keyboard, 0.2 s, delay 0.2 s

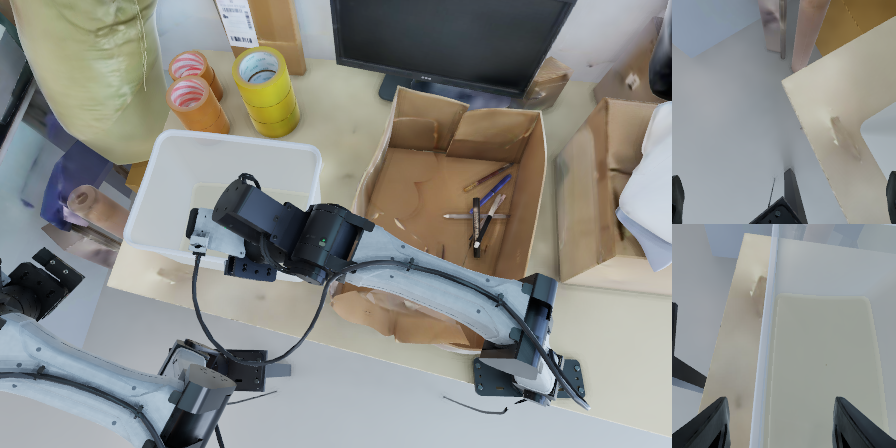R -206 590 187, -69 70 18, 12 -13 98, 52. L -485 560 106, -40 86 32, 62 0 78, 98. Camera 852, -7 93 35, 100 7 0

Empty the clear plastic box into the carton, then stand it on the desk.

R> r1
